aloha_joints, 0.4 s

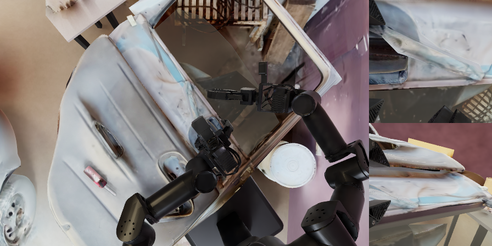R joints -5 -42 1 -84 -97 52 15, 498 -241 159, 61 73 -30, 3 -40 -91, 50. L joints -62 5 -91 -94 126 -6 81, 383 -166 125, 33 -14 -93, 5 -98 17, 103. Camera 411 -59 1321, 4 -3 -100, -55 -84 0
[-1.074, 0.087, -1.592, -1.642, 2.203, -0.111, 1.413, 1.00, -0.091, -0.736, 0.013, -1.464, -1.700, 0.899, 0.258, 0.49]

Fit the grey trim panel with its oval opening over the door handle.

[-1.128, 0.329, -1.513, -2.004, 2.251, -0.200, 1.407, 1.00, -0.091, -0.736, 0.013, -1.464, -1.700, 0.899, 0.258, 0.48]
